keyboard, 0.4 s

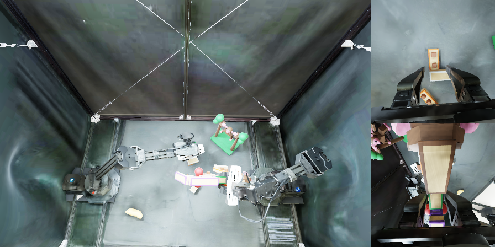R 160 917 192, -33 86 39, -11 37 -92, 31. L 36 1188 388, -9 97 22, 94 1 34, 51. Camera 1241, 1 89 45, 100 -2 0

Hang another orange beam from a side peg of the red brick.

R> x31 L> d1 r1
